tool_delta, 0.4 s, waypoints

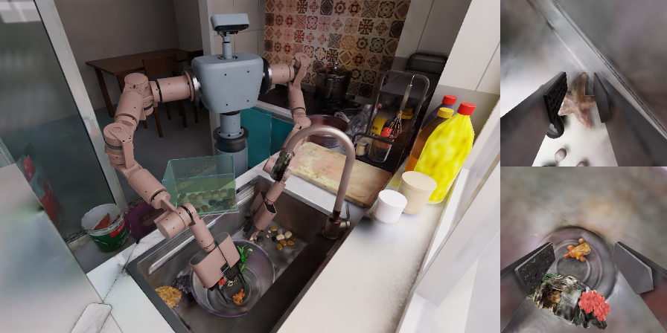R -55 827 475, 39 89 -25, -66 8 -75, 76. L -12 887 776, -48 86 -15, -17 8 98, 32. Camera 706, 0 56 83, 100 0 0

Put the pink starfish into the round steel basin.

R500500500500500500501 L501502502500500499498
